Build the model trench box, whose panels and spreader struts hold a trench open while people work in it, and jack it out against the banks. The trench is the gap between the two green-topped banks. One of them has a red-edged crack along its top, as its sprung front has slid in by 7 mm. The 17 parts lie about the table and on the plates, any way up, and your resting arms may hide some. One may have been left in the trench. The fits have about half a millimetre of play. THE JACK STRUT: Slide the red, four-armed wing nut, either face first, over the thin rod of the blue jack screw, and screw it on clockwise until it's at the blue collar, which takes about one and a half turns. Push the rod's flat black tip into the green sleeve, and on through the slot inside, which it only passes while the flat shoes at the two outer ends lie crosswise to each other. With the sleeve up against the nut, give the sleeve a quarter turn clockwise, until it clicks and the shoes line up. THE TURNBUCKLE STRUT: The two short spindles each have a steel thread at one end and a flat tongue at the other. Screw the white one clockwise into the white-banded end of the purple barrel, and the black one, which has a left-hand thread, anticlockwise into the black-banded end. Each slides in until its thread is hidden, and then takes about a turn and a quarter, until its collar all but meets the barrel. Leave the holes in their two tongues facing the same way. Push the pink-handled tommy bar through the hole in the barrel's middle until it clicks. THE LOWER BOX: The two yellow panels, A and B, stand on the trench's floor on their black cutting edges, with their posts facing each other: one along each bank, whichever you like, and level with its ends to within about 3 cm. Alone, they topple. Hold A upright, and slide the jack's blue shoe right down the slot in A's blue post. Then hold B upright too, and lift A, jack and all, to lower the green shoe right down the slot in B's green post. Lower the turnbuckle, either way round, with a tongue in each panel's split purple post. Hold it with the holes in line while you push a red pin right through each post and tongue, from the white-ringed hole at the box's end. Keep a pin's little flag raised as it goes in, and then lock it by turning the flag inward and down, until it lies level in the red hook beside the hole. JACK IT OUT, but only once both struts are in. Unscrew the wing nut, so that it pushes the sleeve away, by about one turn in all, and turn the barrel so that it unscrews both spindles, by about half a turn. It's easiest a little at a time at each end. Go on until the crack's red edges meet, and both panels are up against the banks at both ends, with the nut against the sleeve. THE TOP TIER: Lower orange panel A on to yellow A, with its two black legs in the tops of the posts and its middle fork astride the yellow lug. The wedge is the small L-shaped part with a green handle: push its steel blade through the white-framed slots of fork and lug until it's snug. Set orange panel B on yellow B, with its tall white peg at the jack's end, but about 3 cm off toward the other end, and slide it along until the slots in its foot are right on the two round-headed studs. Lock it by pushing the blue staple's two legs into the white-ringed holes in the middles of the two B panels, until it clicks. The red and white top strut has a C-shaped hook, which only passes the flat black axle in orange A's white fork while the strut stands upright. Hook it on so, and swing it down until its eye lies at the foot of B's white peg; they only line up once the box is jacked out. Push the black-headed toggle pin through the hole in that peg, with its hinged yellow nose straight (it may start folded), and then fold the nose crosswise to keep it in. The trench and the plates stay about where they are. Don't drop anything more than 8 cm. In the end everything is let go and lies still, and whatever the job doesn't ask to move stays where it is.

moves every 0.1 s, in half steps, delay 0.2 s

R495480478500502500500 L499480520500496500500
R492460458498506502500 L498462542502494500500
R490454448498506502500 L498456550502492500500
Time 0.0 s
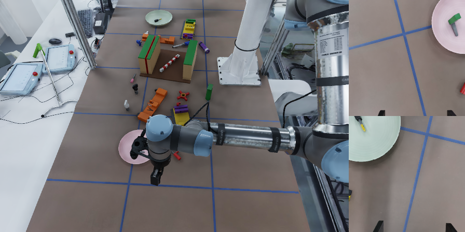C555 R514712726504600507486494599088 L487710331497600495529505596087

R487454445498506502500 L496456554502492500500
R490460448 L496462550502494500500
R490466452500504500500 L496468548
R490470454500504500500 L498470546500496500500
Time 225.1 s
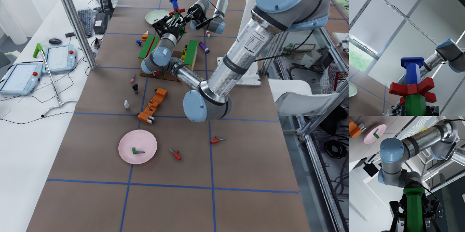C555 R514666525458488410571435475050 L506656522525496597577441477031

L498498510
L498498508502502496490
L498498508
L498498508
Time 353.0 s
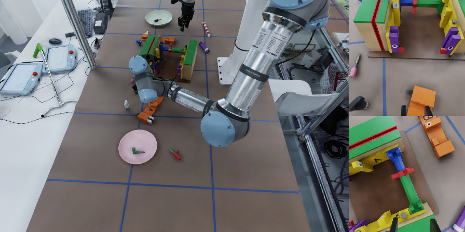C555 R516700562489599502560505580050 L470723468510586550599498483030

R547512524498512498500 L457492478488498503500
R547512524498512496500 L457492478488498503500
R543512522498512496500 L459492478488500503500
R543514520498510498500 L459494478488500503500
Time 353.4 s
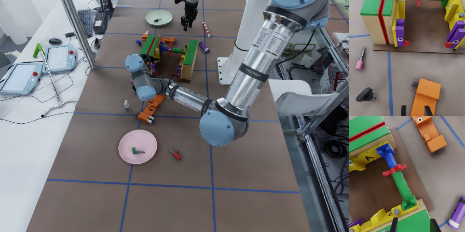C555 R522701565490599502563505577050 L465723465509589546599498484030

R543516520498510498500 L459496478488500503500
R543518520498510498500 L459496478488498503500
R543520522498510498500 L459498476488498503500
R543520522498512498500 L457498476488498503500
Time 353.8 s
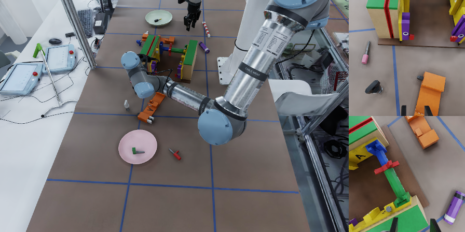C555 R527703567491600502567505574050 L461722463508591541599498484030

R543522522500512498500 L457498476486498503500
R543522522500512498500 L457498476486498503500
R541520520500510498500 L459498478488498503500
R541522520498510498500 L459498478488498503500
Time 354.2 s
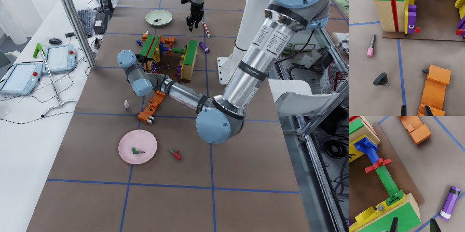C555 R531705569492600501570505571050 L456722460507593536599499485030

R539524518498510496500 L459498478486498503500
R539526518498510496500 L459500476486498503500
R539528518498512496500 L457500476486498503500
R539530518498512498500 L457500476486498503500
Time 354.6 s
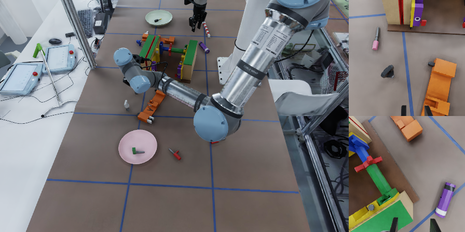C555 R535707571492600501573505568050 L452722458506594532599499485030

R539530520500512498500 L457500476486498503500
R539530520500510498500 L457502476484498503500
R537528518500510498500 L459500478486498503500
R535530518500510498500 L461502478486498503500
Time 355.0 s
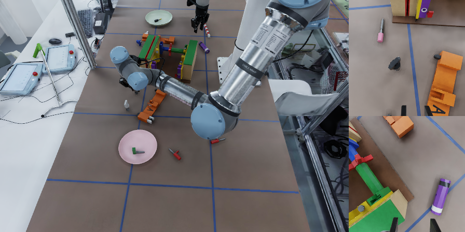C555 R540711573494600501576504564050 L447723455505596527599499486030

R533532517498510498500 L463504478486498503500
R531534517498510498500 L463504480486498503500
R531536517498510498500 L463506480484498505500
R531536517498510498500 L463506480484498505500
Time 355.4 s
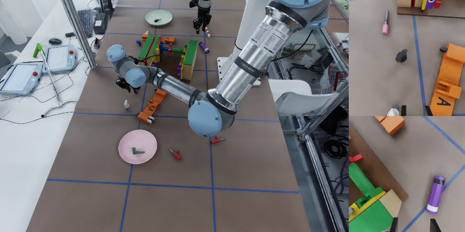C555 R544715576495600501579504561050 L443724452504598520599499487030

R533538517500510498500 L463506480484498505500
R533540517500510498500 L463506480484498503500
R531538517500510498500 L465506480486498503500
R529540515500510498500 L469506483486498503500
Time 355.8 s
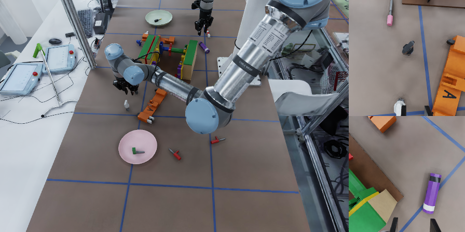C555 R548719577495600500582504557050 L439725450502599514599500487030

R525540515500510496500 L473506485488498503500
R525542513500510496500 L477506487488498503500
R523544513500510496500 L479506489490498502500
R525544513500510498500 L484506491490498502500
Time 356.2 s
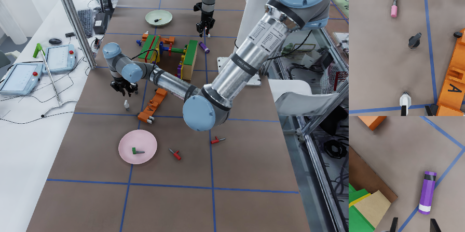C555 R551723579496600500584503554050 L435726448501600508599500488030

R523542513500510498500 L486508493490498502500
R521540513500508498500 L488508493492498502500
R519536511500508498500 L488506495492500502500
R519532511500506498500 L490506494492500500500
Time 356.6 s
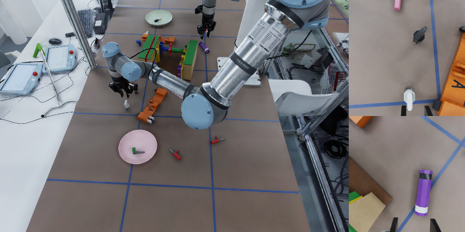C555 R553728580497600500586503550050 L433726446500600504599501489030

R514526509 L492504496
R512524507500504498500 L494504498
R510522508500504500500 L496502500
R510522506500504500500
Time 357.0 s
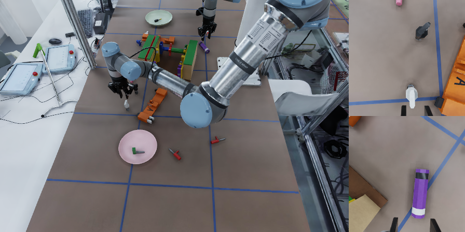C555 R555732581498600499588502548050 L432727445499600501599501489030

R510522506500504500500
R508520506500504498500
R508520506
R506518506502504498500
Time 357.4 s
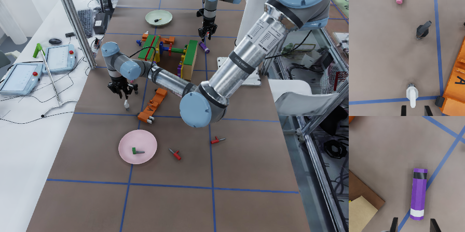C555 R556734581498600499589502546050 L431727445499600500599501489030

R508516506
R506514506
R506514506
R506512506500502500500
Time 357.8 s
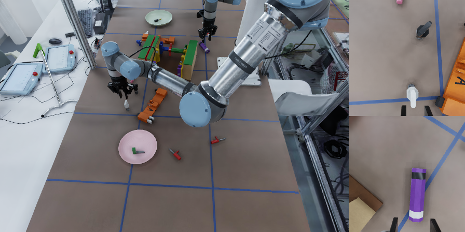C555 R557736581499600499589502545050 L431727445499600500599501489030

R506512506
R506510504
R506510504
R504510504500502500500
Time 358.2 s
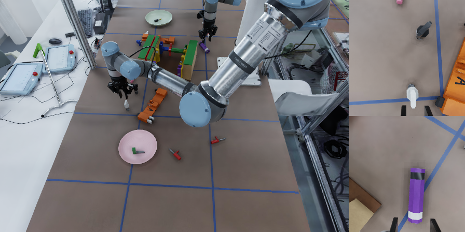C555 R557737582499600499590502544050 L431727445499600500599501489030

R504510504
R504510506
R504510506502502498500
R506510506
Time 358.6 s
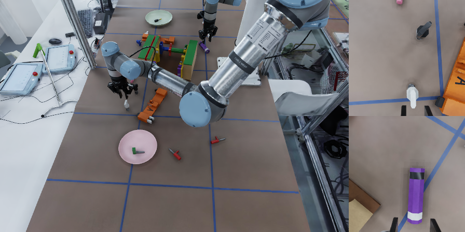C555 R557738582499600499590502544050 L431727445499600500599501489030

R506510506
R506510504500502500500
R504508504
R504506502
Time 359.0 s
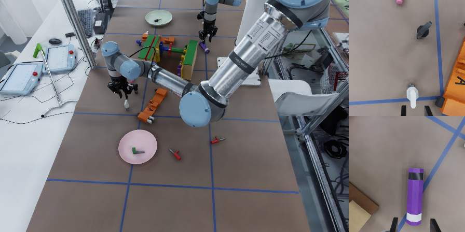C555 R558739582499600499590501543050 L431727445499600500599501489030

R502504504
R502502504
R502502504
R502502504
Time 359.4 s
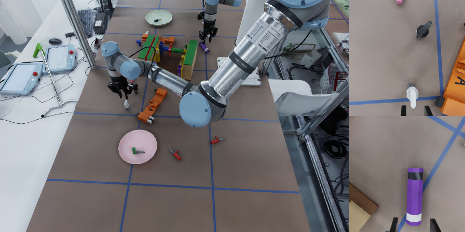C555 R558740582499600499590502543050 L431727445499600500599501489030

hold
hold
hold
hold
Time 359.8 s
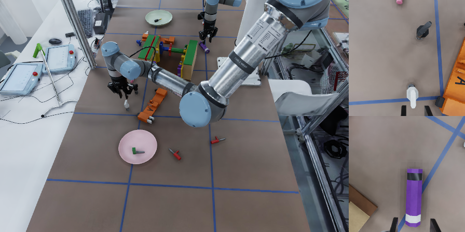C555 R558740582499600499590502543050 L431727445499600500599501489030

hold
R500510498 L500512500
R500522498 L500524500
R500534498 L500534500
R500540498 L500542498
R500540498 L500542498
R500534498 L500536498
R500532498 L500534500
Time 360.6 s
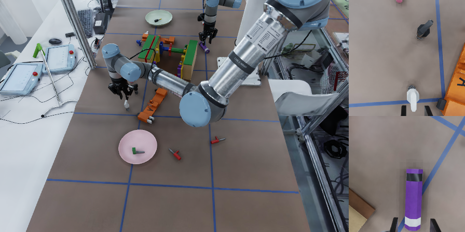C555 R558743583499600499590502543050 L431730445499600500599501489030

R500528498 L500532500
R500528498 L498530500
R498526498 L498528500
R498524498 L498524502
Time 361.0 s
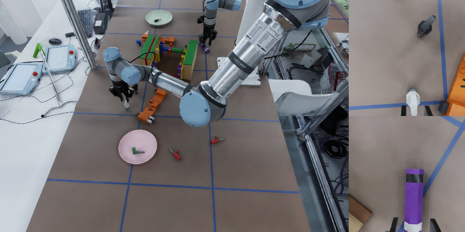C555 R558748583499600499590501543050 L431735445499600500599501489030

R498522498 L498522502
R500520498 L498520502
R500518498 L498518502
R500514498 L500514502
